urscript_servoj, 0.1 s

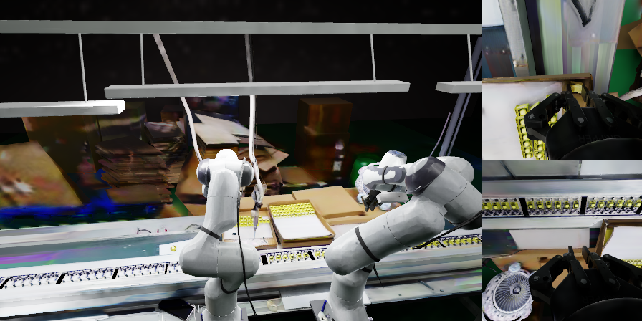R joints 29 -37 -71 -144 -37 136 -16, 380 -529 364, 26 0 -97, 0 100 0, 24. L joints -10 43 5 -97 -5 151 88, 713 161 165, 17 0 -99, 99 -4 17, 25. Camera -672 244 1124, 91 -11 -40, -12 -99 0
servoj([0.5094, -0.6525, -1.2423, -2.5091, -0.6508, 2.3784, -0.2826]) # right
rq_move(185) # right
servoj([-0.1786, 0.7543, 0.0809, -1.6998, -0.0844, 2.6267, 1.5435]) # left
rq_move(183) # left

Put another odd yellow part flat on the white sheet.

servoj([-0.1761, 0.6458, 0.0854, -1.7696, -0.0776, 2.5776, 1.5565]) # left
rq_move(255) # left
